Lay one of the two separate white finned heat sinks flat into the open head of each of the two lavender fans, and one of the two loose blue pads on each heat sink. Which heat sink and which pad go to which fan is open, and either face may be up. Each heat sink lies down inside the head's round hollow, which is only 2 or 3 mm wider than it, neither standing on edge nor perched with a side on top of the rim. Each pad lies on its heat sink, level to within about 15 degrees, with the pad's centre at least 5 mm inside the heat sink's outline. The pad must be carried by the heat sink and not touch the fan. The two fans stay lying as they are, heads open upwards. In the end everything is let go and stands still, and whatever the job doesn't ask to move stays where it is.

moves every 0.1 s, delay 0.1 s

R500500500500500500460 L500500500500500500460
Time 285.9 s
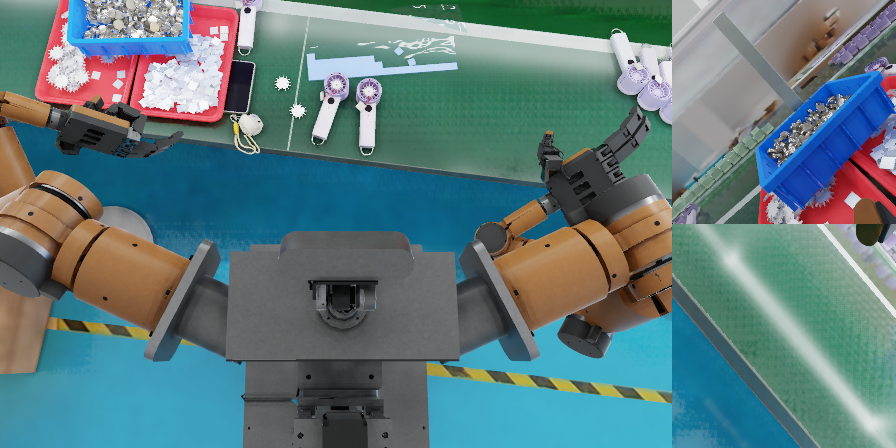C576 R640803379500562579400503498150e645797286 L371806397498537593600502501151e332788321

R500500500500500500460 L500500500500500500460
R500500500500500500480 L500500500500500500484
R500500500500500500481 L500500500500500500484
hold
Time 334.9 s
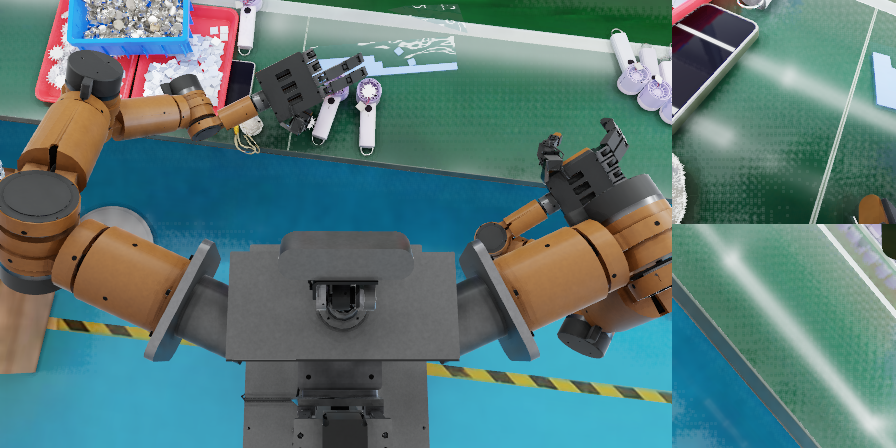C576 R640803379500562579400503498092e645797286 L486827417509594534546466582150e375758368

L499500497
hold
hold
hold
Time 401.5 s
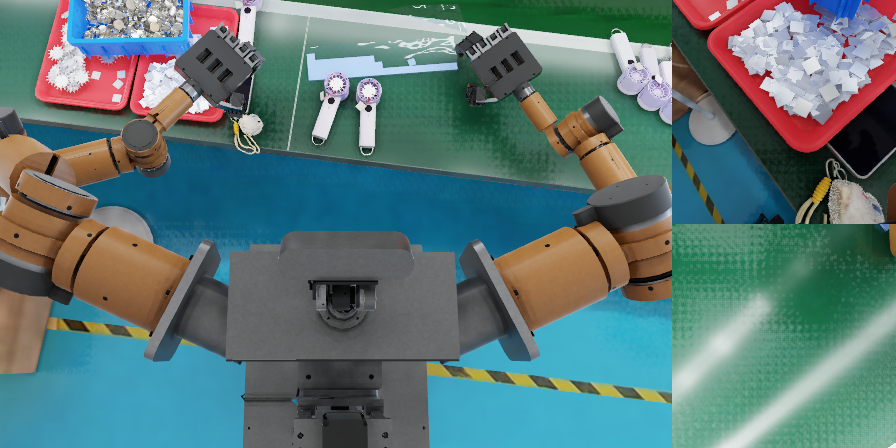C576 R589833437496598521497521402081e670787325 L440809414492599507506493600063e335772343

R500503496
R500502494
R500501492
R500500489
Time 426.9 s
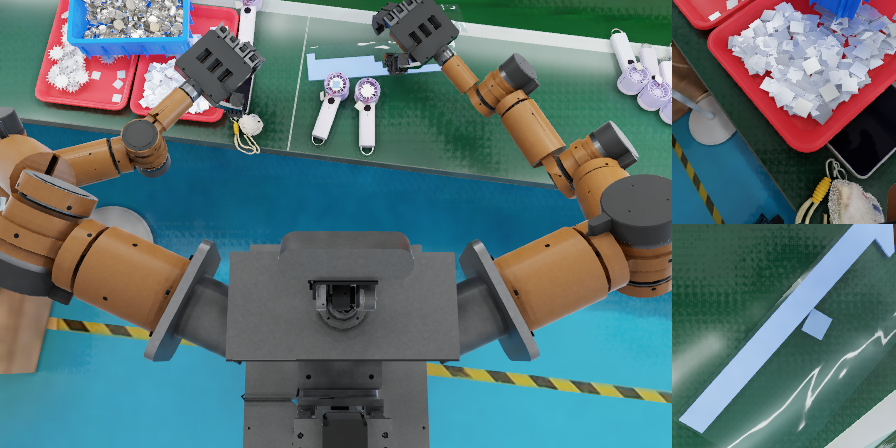C576 R533826454476596514508516402062e629788352 L440809414492599507506493600063e335772343

R511507501500499500500
R512507501
R512507501
R512507501
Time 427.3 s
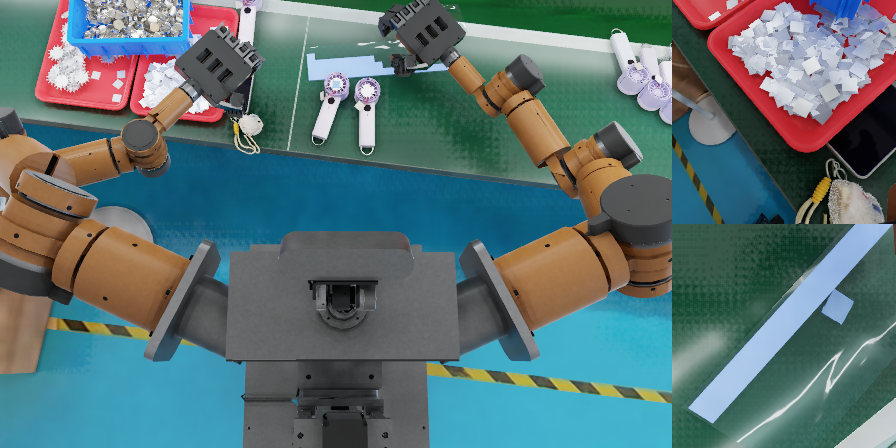C576 R538829454476596514509516402062e631788352 L440809414492599507506493600063e335772343

R512506501
R512507501
R509505501
R504505501
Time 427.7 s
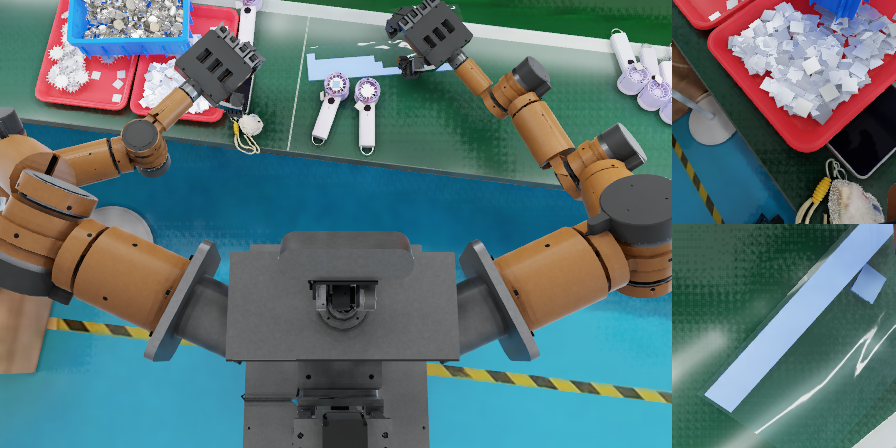C576 R543832454476596514509516402062e633788352 L440809414492599507506493600063e335772343

R501506500
R499504500
R499503500
hold
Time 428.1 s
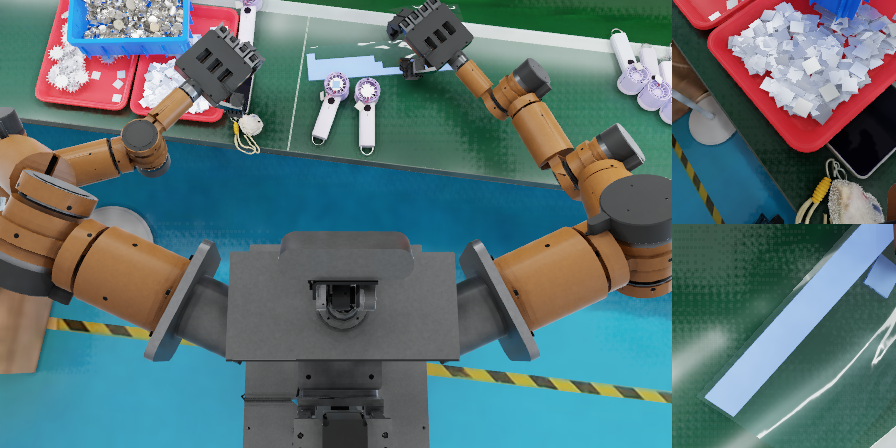C576 R543834454476596514509516402062e632788352 L440809414492599507506493600063e335772343

R500501500
R502501500
R503501501
R505501501
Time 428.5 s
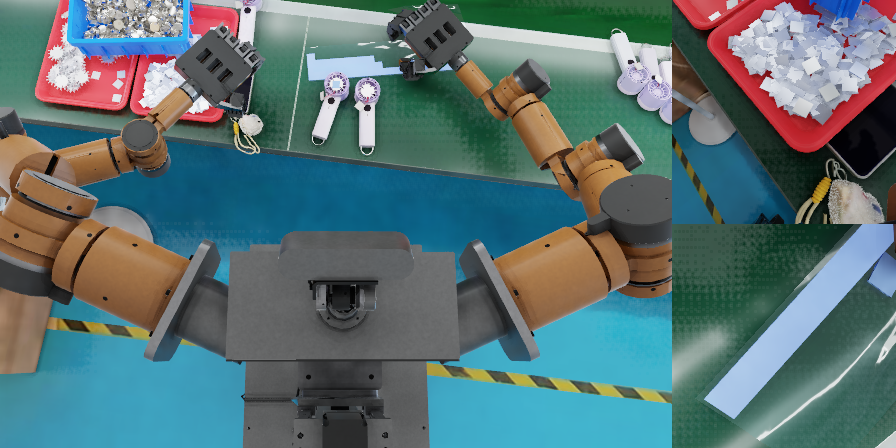C576 R544834454476596514509516402062e632788352 L440809414492599507506493600063e335772343

R507500501
R510500501
R513500501
R509500501
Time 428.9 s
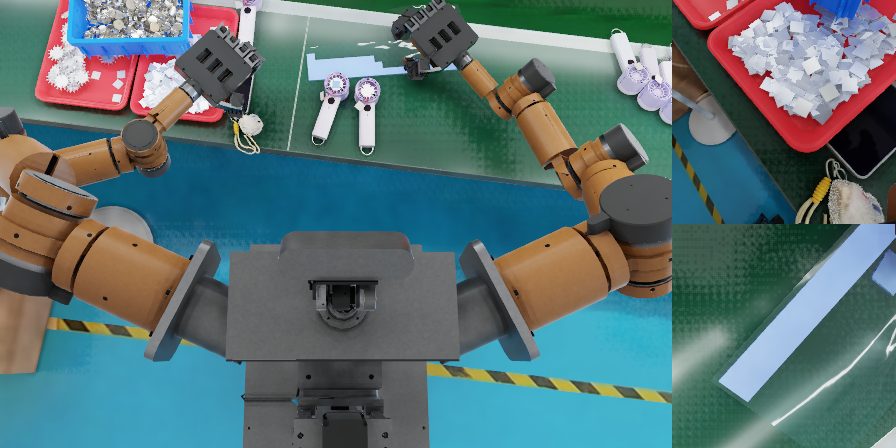C576 R548834455476596514509516402062e635788352 L440809414492599507506493600063e335772343

R509501501
R512501501
R514500501
R514500502
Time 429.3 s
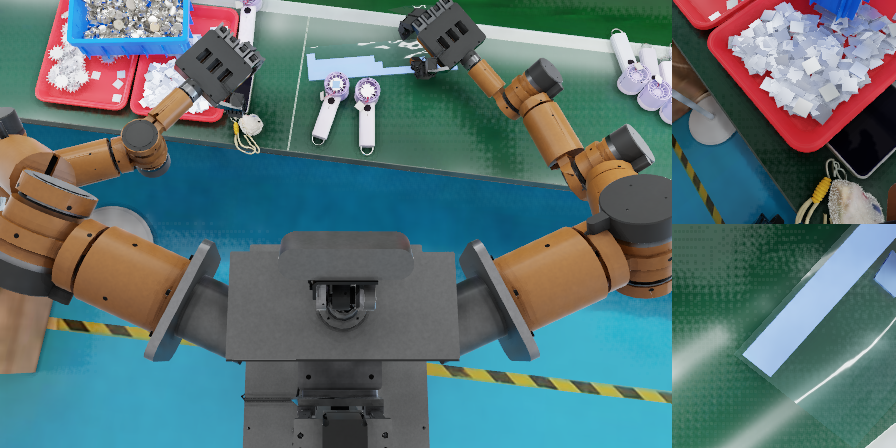C576 R553834456476596514509516402062e638788351 L440809414492599507506493600063e335772343

R508500501
R508500501
R513501501
R514501502
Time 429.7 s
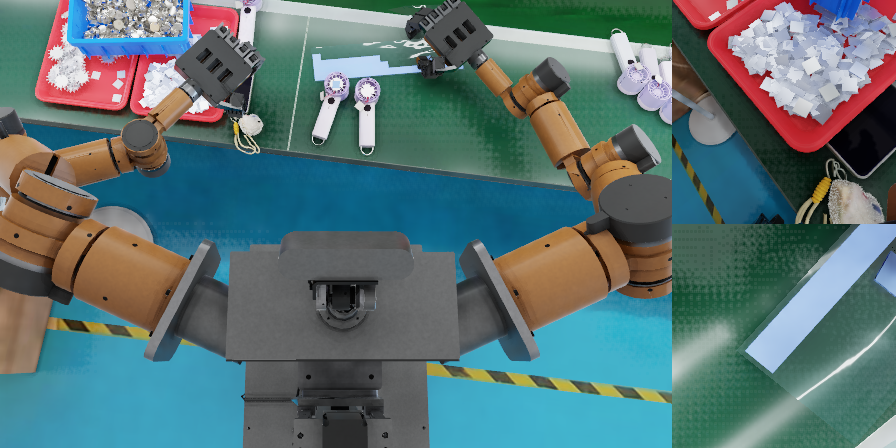C576 R557834456476596514509516402062e641787351 L440809414492599507506493600063e335772343

R514500502
R508500501
R508501501
R512500501
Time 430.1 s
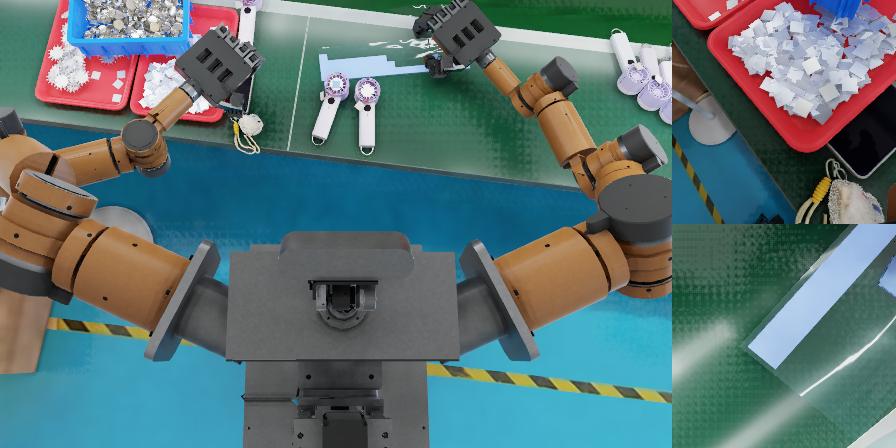C576 R562834457476596514509516402062e644787351 L440809414492599507506493600063e335772343

R514500501
R514500501
R509501501
R509501501
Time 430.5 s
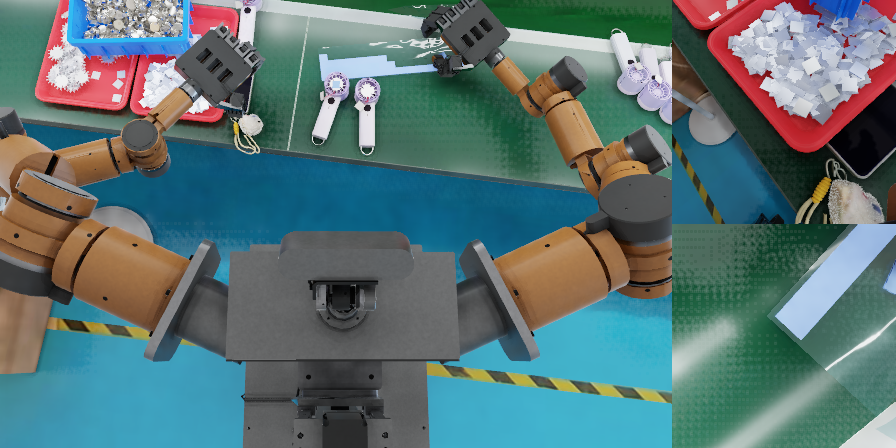C576 R567834457476596514509516402062e647786351 L440809414492599507506493600063e335772343

R512500501
R514500502
R514500502
R508501501
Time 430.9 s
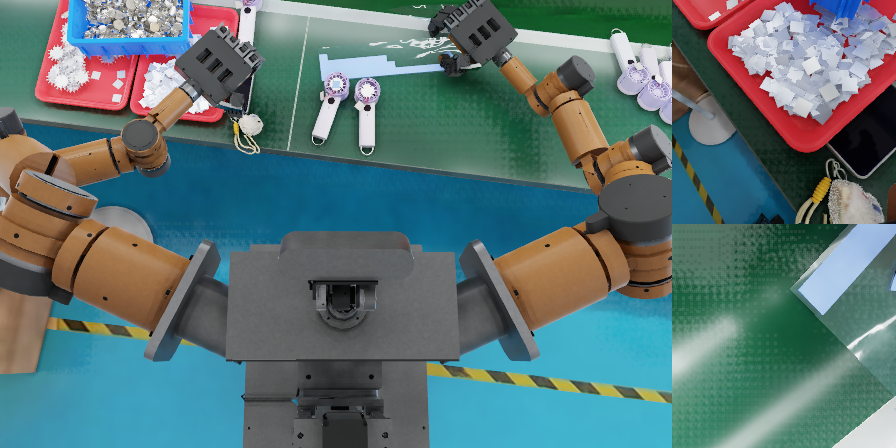C576 R572834458476596514509516402062e649785351 L440809414492599507506493600063e335772343

R508501501
R512500501
R514500501
R513501501
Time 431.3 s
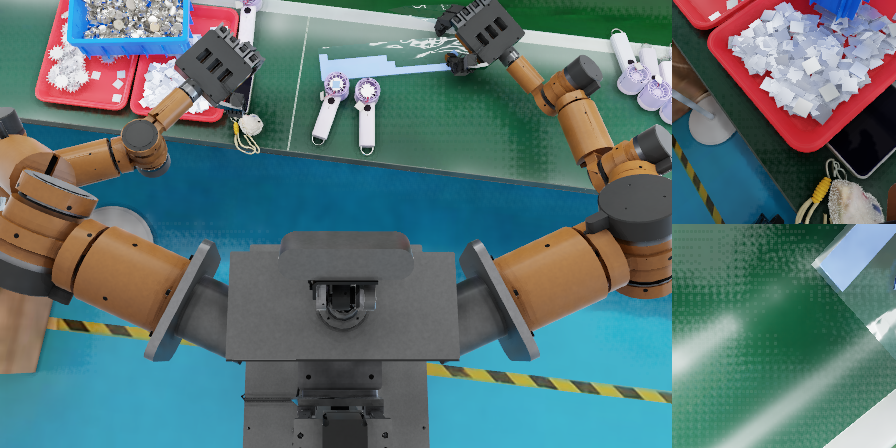C576 R577834458476596514509516402062e651784351 L440809414492599507506493600063e335772343

R509501501
R508500501
R509500501
R508500501
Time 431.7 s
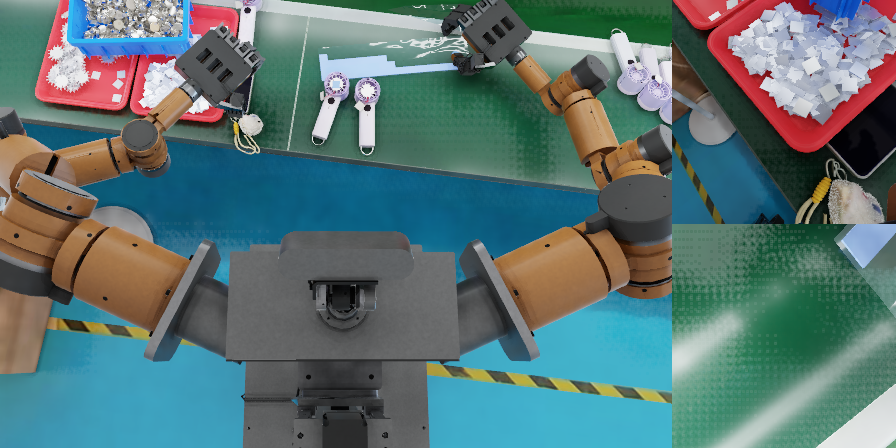C576 R581834459476596514509516402062e653784351 L440809414492599507506493600063e335772343

R507500501
R506500501
R506499501
R503498501
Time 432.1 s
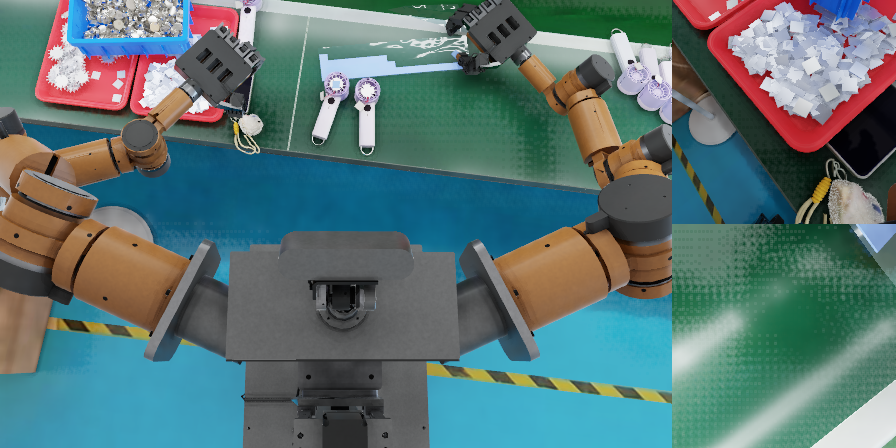C576 R583834459476596514509516402062e654783351 L440809414492599507506493600063e335772343

R501497500
R499494500
R498492500
R499490499500499500520
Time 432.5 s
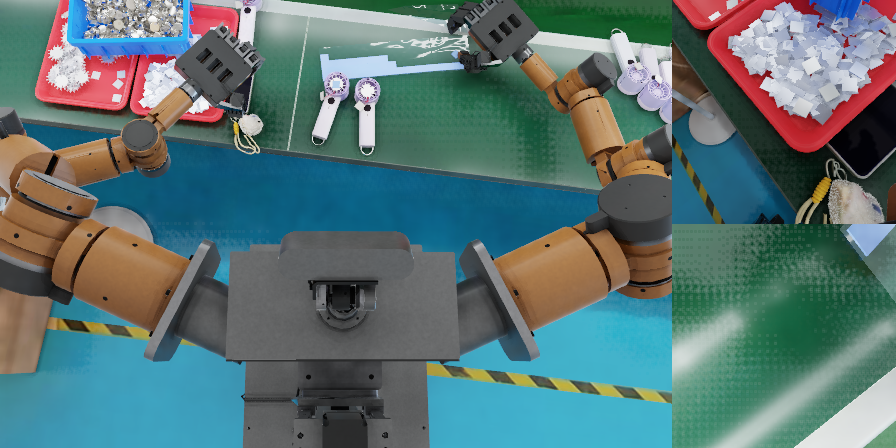C576 R583831459476596514509516402062e656783351 L440809414492599507506493600063e335772343

R500488499500499500520
R500491501500500499505
R500497500
hold
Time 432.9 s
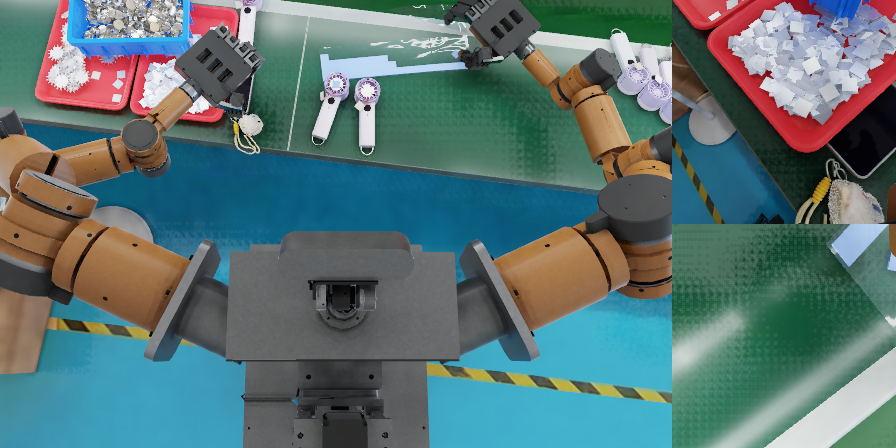C576 R583828459476596513510516402082e658782350 L440809414492599507506493600063e335772343

hold
hold
R506501498502501496500
R511501496503501492500
R512501495503501492500
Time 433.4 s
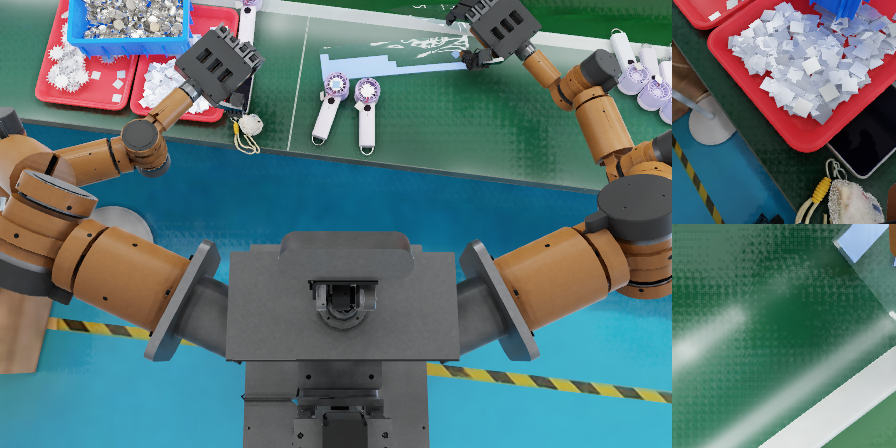C576 R584828459481597515510518402082e660781349 L440809414492599507506493600063e335772343

R512501495503501492500
R513501495503501492500
R513501495503501492500
R512501495503502492500
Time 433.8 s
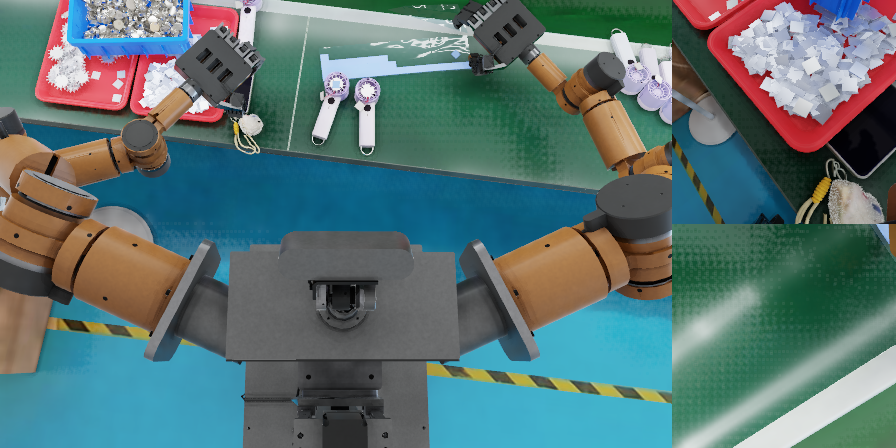C576 R590828457493598521511521403081e666780346 L440809414492599507506493600063e335772343

R512501495503502491500
R512501495502501492500
R505506497502500496500
R498511499
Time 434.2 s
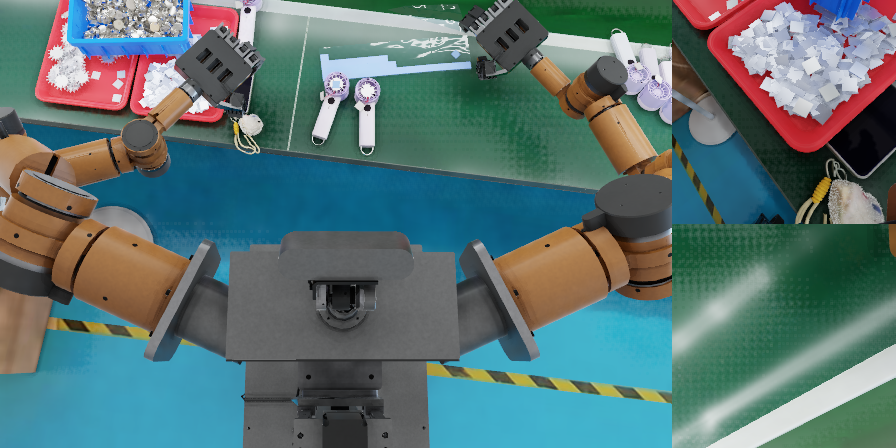C576 R595830455506597526511525404081e670779344 L440809414492599507506493600063e335772343

R497509499
R497506499
R497503499
R497501499
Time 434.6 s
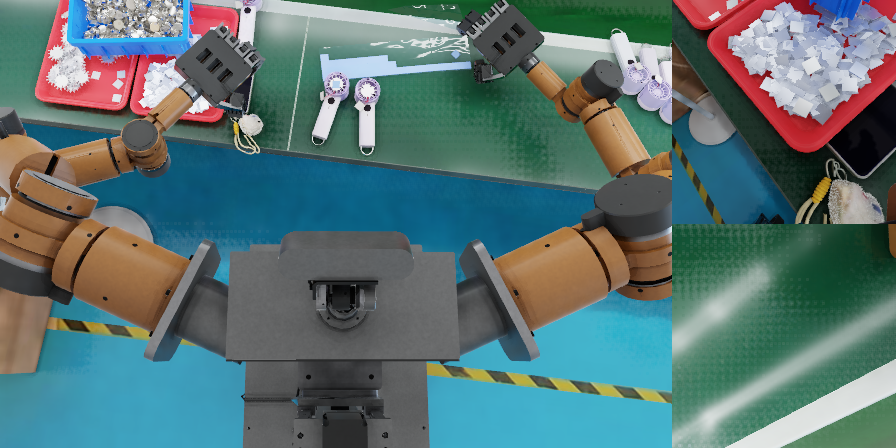C576 R594833455505597525511525404081e668781343 L440809414492599507506493600063e335772343

R496501500
R494500499
R492500499
R491500499
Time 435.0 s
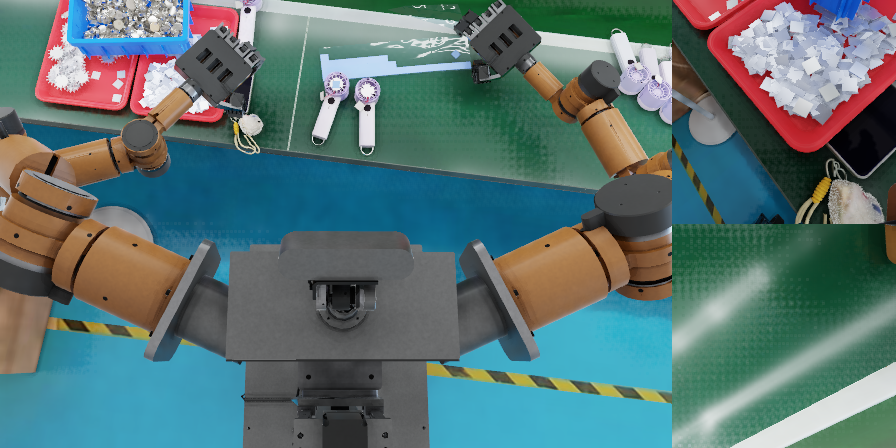C576 R591833454505597525511525404081e667781343 L440809414492599507506493600063e335772343

R491500498
R490500498
R490500498
R490500498
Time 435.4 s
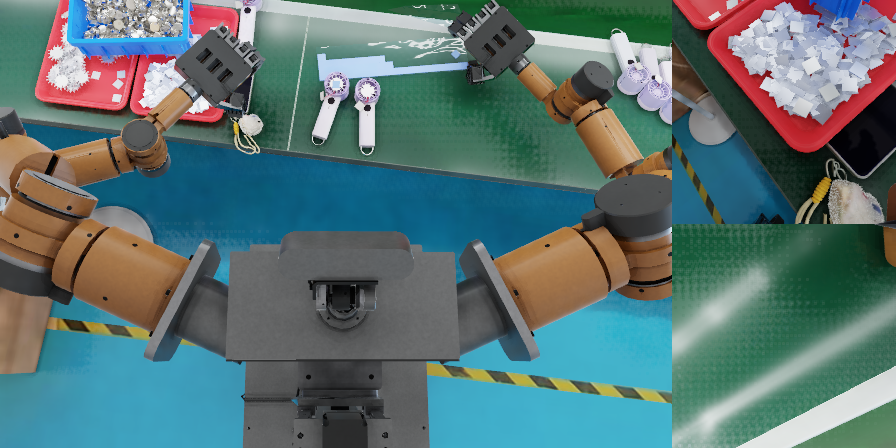C576 R587833453506597525511525404081e666782344 L440809414492599507506493600063e335772343

R491500499
R491500499
R494500499
R495500499
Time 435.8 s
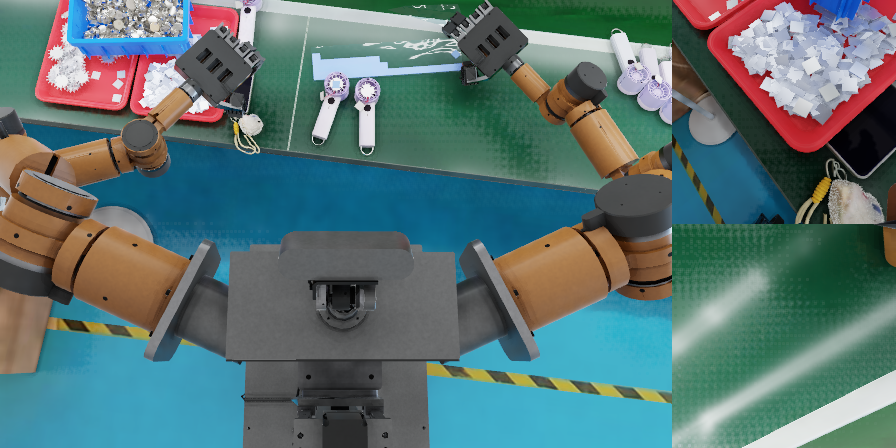C576 R584833453505597525511525404081e664783344 L440809414492599507506493600063e335772343

R495500499
R496500499
R497500499
R498498500
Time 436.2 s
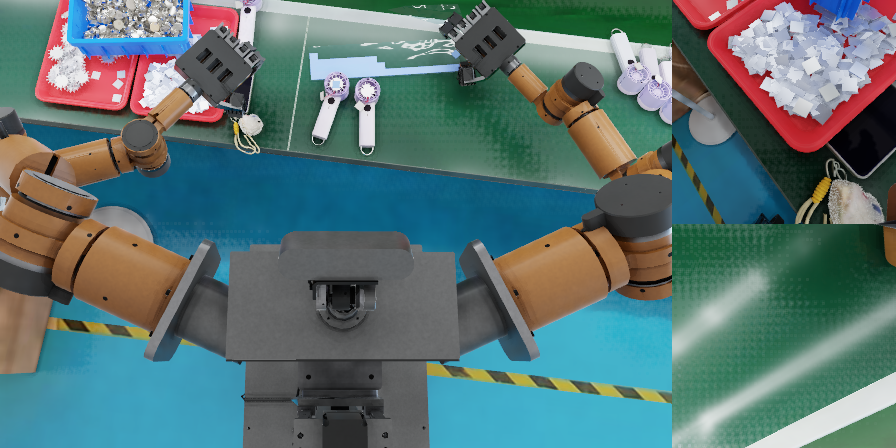C576 R582833453505597525511525404081e664783344 L440809414492599507506493600063e335772343

R500496500
R502492500
R502489500
R501489500
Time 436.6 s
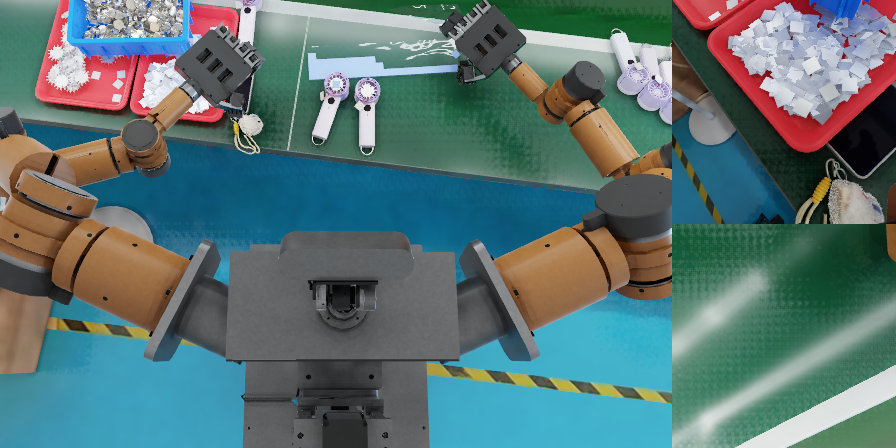C576 R583830453505597525511524404081e666781345 L440809414492599507506493600063e335772343

R501489500
R500493501
R500498501
hold
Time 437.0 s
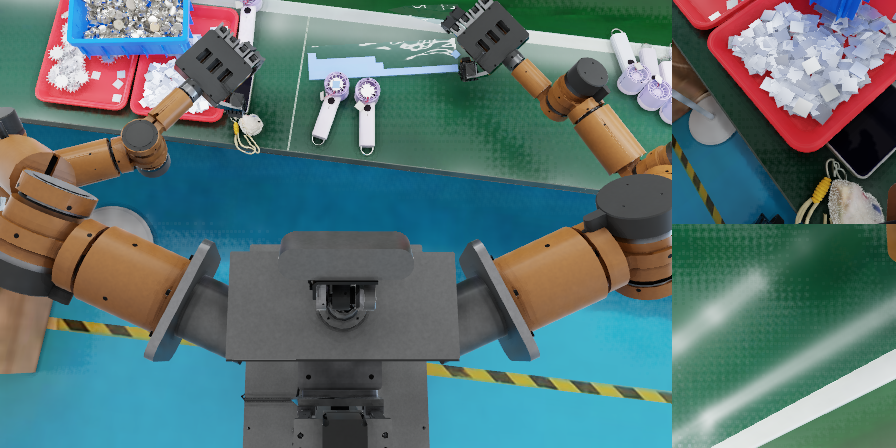C576 R583827453505597525511525404081e667779346 L440809414492599507506493600063e335772343

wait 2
R497498501e499499502
R490490505502500502500e493503502
R482480511505501504500e485509501
R476473514507503506500e478513501
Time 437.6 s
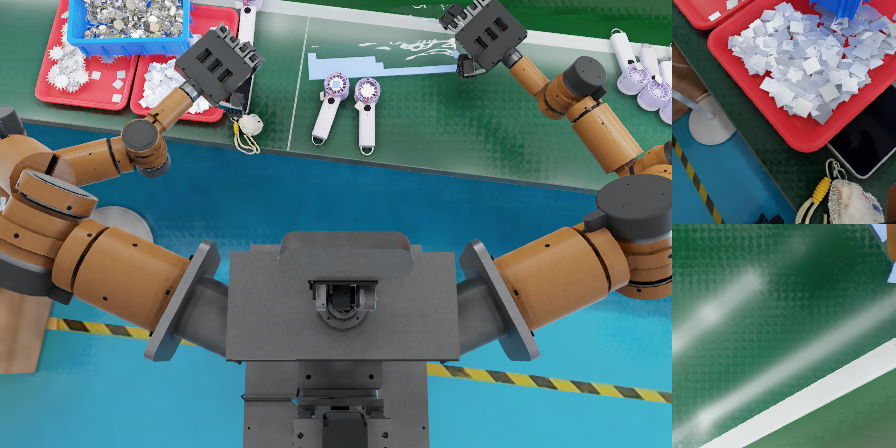C576 R579822455503596529510529405081e663781346 L440809414492599507506493600063e335772343

R473467516508504508500e472515500
R474465518507505509500e466517498
R479465520507507510500e461517496
R487469520506510511500e458517493
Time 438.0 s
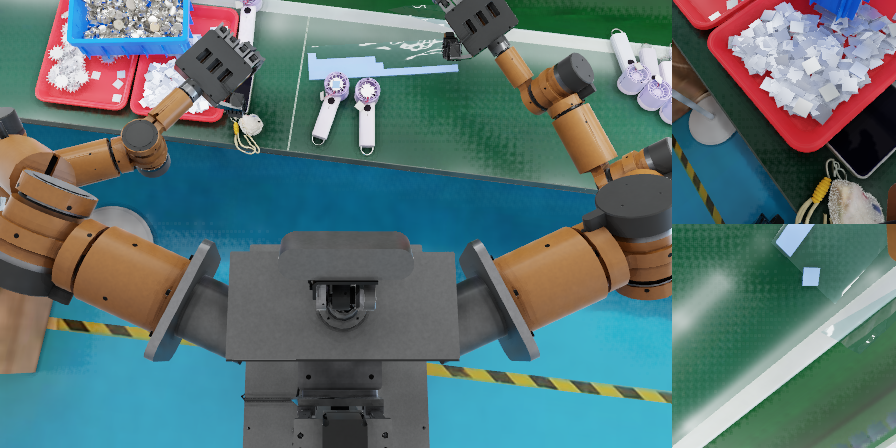C576 R568806464495591542497542409081e649788345 L440809414492599507506493600063e335772343

R495478518503513512500e456515490
R503489515501514511500e456513487
R509502511498515511500e457511485
R514516507495516509500e458508484
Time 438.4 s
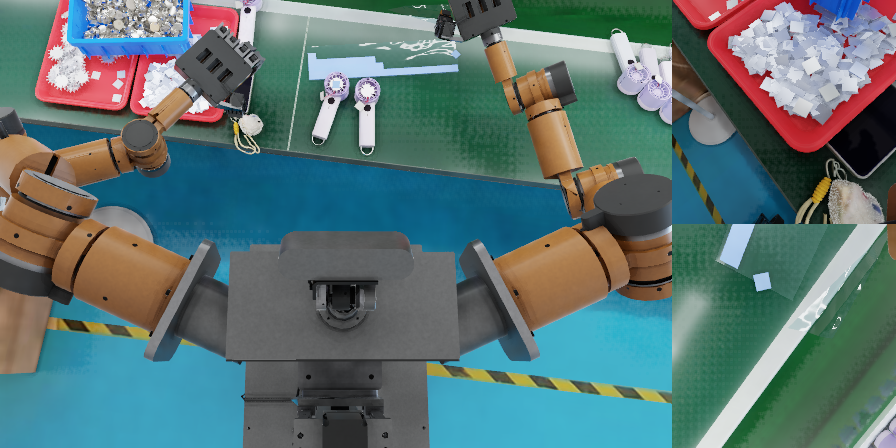C576 R570801471491588546471542414082e631793340 L440809414492599507506493600063e335772343

R515528501493515508500e461505483
R514537495491514507500e464503482
R512542490489512506500e469501483
R510542486490510505500e474500485
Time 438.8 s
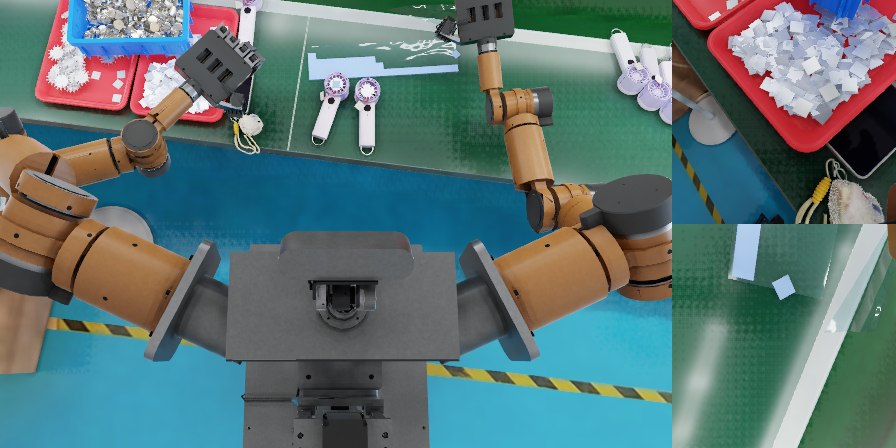C576 R577816470492593536449527418081e615795333 L440809414492599507506493600063e335772343

R507538485491509503500e479499487
R503530487493506502500e485499491
R500517492496503502500e492499495
R501506497e497500498
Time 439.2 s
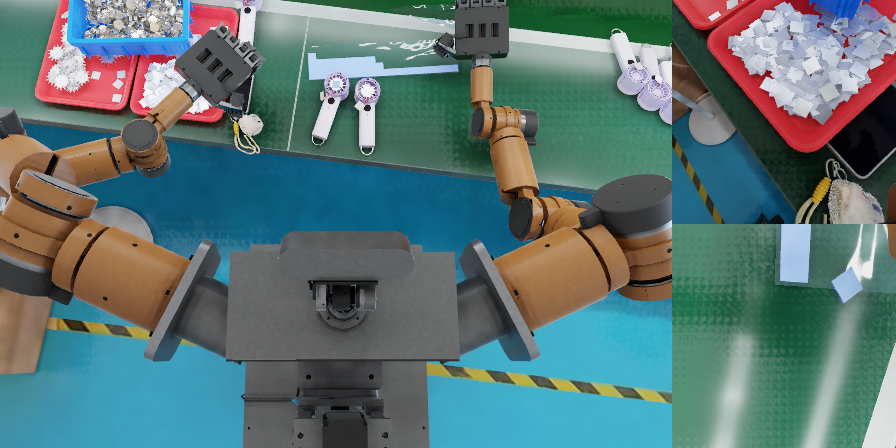C576 R579829465492596527440517422081e608795328 L440809414492599507506493600063e335772343

hold
hold
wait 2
R500506499500497500480
R500511498500495500480
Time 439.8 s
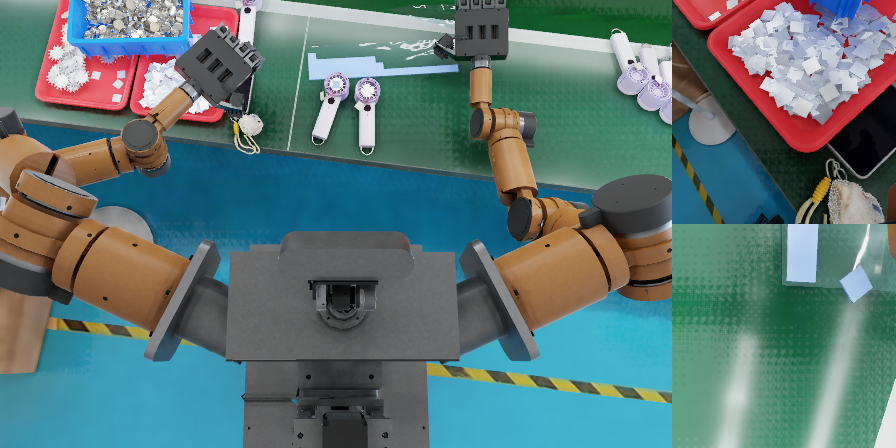C576 R579830465491596526442516420061e609795328 L440809414492599507506493600063e335772343

R502510498
R502507499
R501505499
R501503500
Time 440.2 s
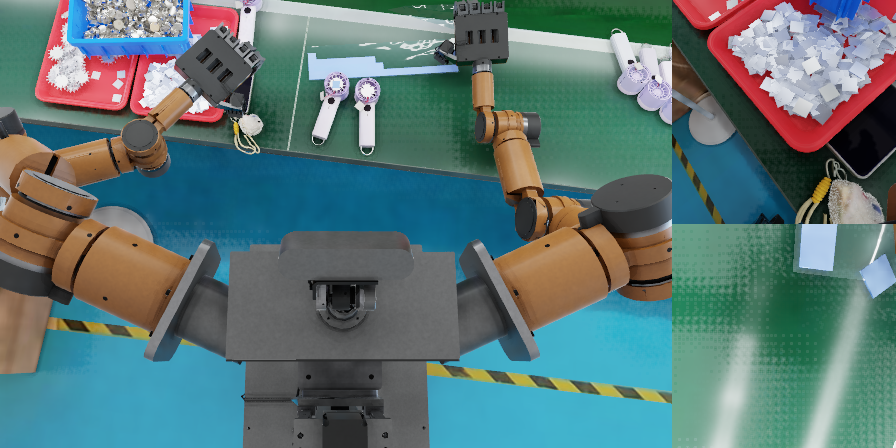C576 R580833464491596526444517419061e612796329 L440809414492599507506493600063e335772343

R501502500
R500501500
R501501499
R503501498
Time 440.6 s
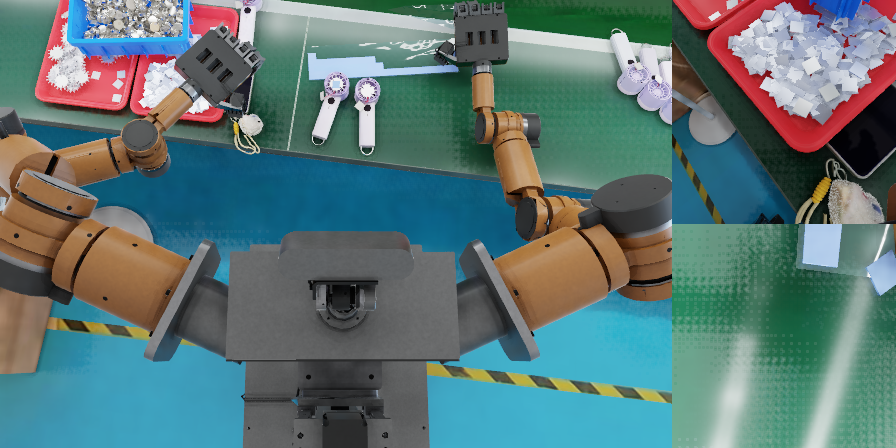C576 R580834464491596526444517419061e612796328 L440809414492599507506493600063e335772343

R505501497
R505500497
R504500497500494500500
R502500496500488500500
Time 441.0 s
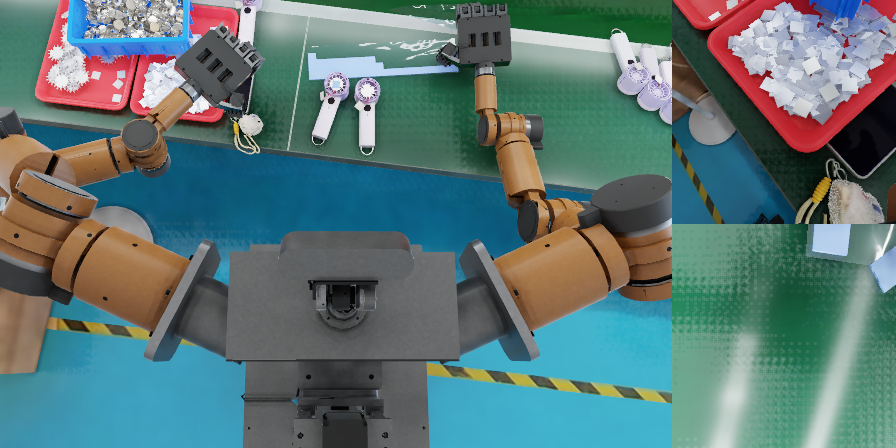C576 R581834463489596526445516418061e615797328 L440809414492599507506493600063e335772343

R505500497500489498500
R505500498500490498500
R503500498501491499500
R503501498501491499500
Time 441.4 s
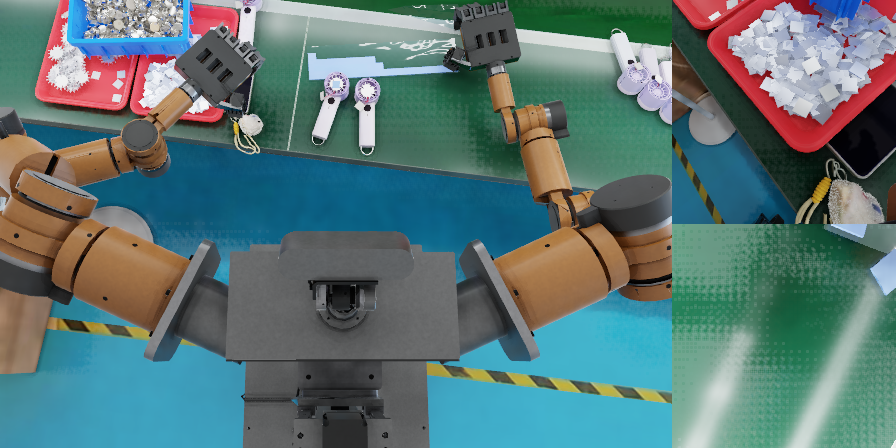C576 R582834461485596524461516409061e633797331 L440809414492599507506493600063e335772343

R505501498500490499500
R508500498500490498500
R509500498501494498500
R509500499
